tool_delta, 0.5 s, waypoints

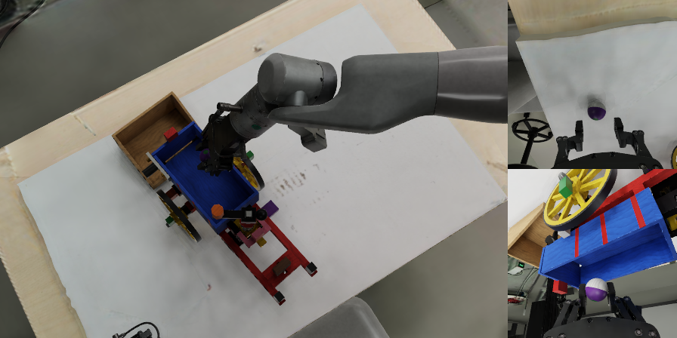R -77 858 304, -50 86 -7, 12 -1 -99, 26. L -154 984 0, 23 97 12, -51 1 86, 39. Camera 1038, 0 95 31, 100 0 0

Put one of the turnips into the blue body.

R495514514498500495489 L500500500500500500501
